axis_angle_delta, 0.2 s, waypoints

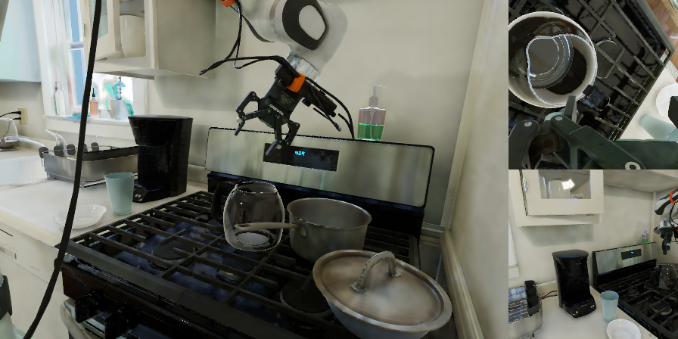R 495 -135 302, -30 42 -85, -55 66 52, 88. Camera -85 -459 389, 86 46 -21, 48 -87 4

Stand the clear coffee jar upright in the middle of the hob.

position: 0.1 -0.6 -0.6; rotation: -0.74 0.67 0.00 2.0; gripper: 8.8
